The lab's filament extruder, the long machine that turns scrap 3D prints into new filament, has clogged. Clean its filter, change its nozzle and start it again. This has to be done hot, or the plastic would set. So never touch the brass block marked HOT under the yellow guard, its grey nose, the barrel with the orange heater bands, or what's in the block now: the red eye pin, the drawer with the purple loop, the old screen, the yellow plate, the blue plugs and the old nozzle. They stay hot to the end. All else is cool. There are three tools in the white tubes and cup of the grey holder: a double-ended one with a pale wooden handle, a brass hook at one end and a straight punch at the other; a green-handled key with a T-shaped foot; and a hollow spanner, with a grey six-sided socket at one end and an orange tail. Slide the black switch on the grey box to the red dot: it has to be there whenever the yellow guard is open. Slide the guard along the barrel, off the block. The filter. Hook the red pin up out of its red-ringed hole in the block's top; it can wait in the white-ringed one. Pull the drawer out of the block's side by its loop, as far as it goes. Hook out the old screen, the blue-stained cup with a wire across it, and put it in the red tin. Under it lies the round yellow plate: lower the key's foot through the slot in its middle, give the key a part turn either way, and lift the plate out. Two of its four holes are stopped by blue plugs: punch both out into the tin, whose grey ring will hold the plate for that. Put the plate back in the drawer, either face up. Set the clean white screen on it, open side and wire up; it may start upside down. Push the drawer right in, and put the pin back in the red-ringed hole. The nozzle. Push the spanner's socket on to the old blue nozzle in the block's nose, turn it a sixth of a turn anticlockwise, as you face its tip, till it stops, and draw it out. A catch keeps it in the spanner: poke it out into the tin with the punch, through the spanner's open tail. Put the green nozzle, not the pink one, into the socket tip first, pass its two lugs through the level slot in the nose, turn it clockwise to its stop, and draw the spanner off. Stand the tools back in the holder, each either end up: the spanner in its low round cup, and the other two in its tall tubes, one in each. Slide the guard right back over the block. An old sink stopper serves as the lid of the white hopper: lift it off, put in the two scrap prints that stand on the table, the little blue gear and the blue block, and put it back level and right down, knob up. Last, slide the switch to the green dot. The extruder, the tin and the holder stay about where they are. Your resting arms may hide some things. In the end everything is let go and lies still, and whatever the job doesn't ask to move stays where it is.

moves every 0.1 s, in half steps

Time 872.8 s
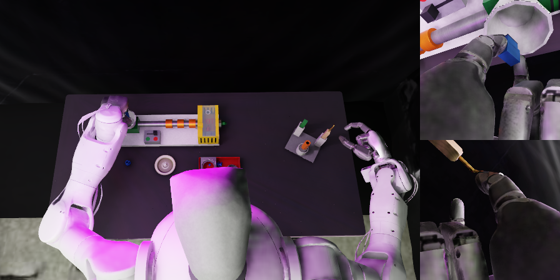C569 R619768360426545550446503416029e617743242 L424781380498600506463493593018e400739275

L500522500
L500516498
L502512498500500502506
L502512500
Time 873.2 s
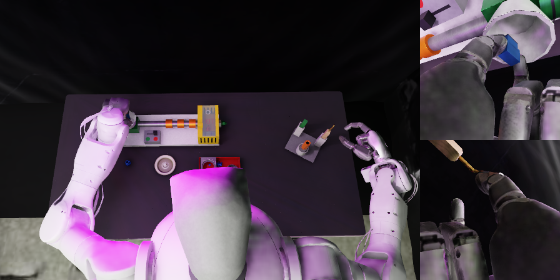C569 R619768360426545550446503416029e617743242 L424785380497600506463493593018e401740275

L502510502
L500506500
L500502500502500498514
hold
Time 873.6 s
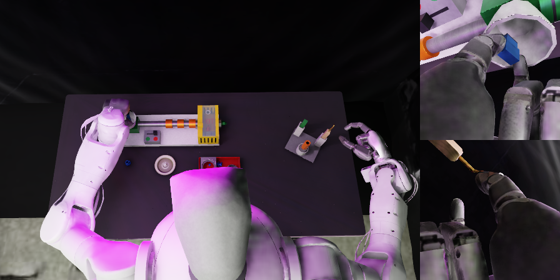C569 R619768360426545550446503416029e617743242 L423786380498600507462493592023e401740274

L502500500500500500496
L502500500500500500490
L502500500500500500494
hold
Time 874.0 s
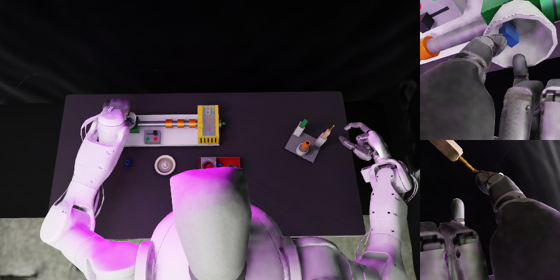C569 R619768360426545550446503416029e617743242 L424786380498600507463493592018e401740274

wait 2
L500498500
L500496500
L500494500500500500512
L500492500500500500512
L498482500500500500506
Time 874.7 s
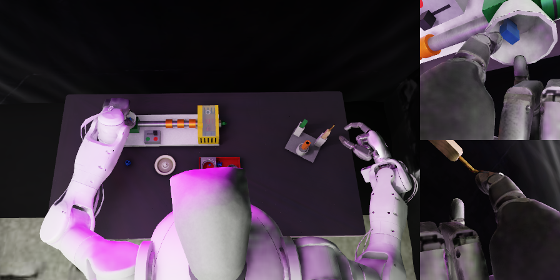C569 R619768360426545550446503416029e617743242 L424784380498600507463493592026e401740275

L498474500
L498478502e504504502
L500480500e504504502
L502480498
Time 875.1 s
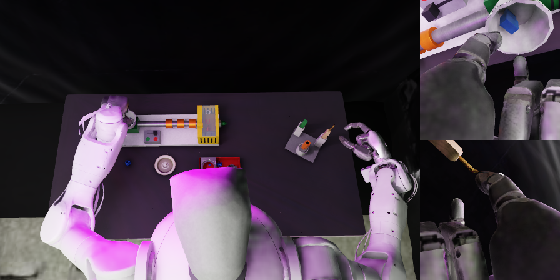C569 R619768360426545550446503416029e617743242 L424779380498600507463493592026e401740275

L500486500
L500496502
hold
hold
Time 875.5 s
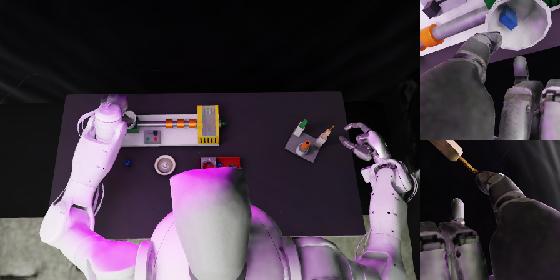C569 R619768360426545550446503416029e617743242 L424778380498600507462493592026e401740274

hold
L501502488e497504490
L503506462498502496500e493516467
L499506432496502494500e489524441
L493502411495500494500e486524423
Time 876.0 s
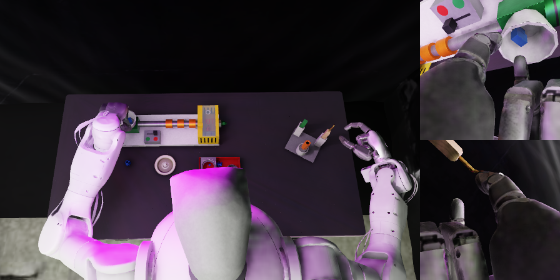C569 R619768360426545550446503416029e617743242 L424779370501600506463495593026e399743266

L487494407e487518417
L484490420498500502500e488510427
L488492449e492502453
L496498480e497500482
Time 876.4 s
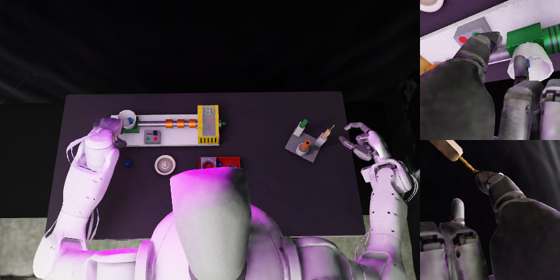C569 R619768360426545550446503416029e617743242 L422777357501600504463496593026e397745254

L500500496
hold
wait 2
L498514494e501502492
L498548478e502508470
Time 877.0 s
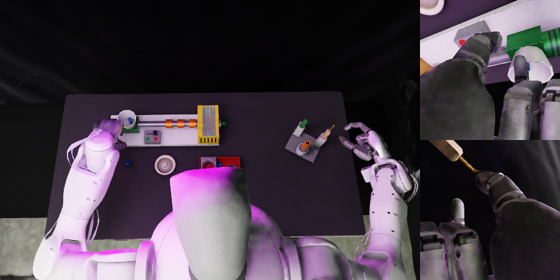C569 R619768360426545550446503416029e617743242 L422780355501600504463496593026e397746251

L497584458498500498500e506512448
L497600444e507512436
L495590441496502498500e507506440
L497560458e505502460
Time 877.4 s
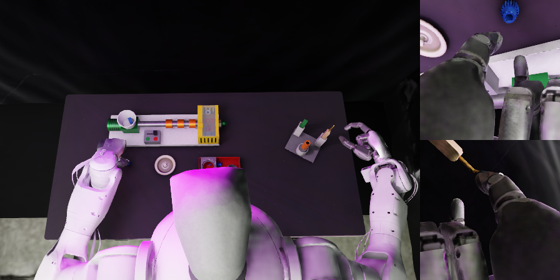C569 R619768360426545550446503416029e617743242 L421798345502600503464498593026e399748241

L499524482e501500484
L500504496
hold
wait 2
L498510500
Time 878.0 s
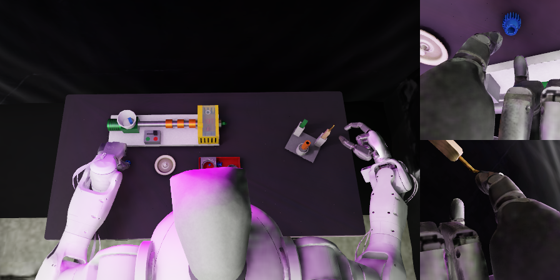C569 R619768360426545550446503416029e617743242 L421800344502600502464499593026e399748239

L498522500
L500528500500500500505
L500526500500500500505e491490507
L500518500e485484507
